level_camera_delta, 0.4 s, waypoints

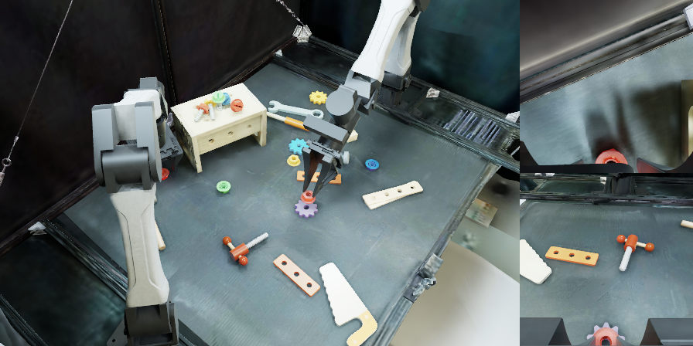R 121 773 652, -49 51 -71, -82 0 57, 19. L -241 814 745, -17 95 27, 86 1 51, 58. Camera 833, 0 74 67, 100 0 0

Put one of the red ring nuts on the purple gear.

R497524497501501499481 L500500500500500500499
